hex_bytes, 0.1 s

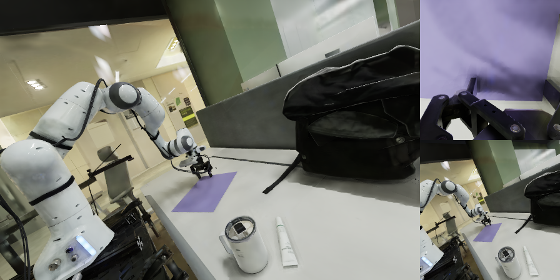R -201 417 1000, 5 100 -1, -88 5 48, 88. Camera 419, -8 19 98, 92 38 0

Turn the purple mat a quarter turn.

7FA7C280C806805821000
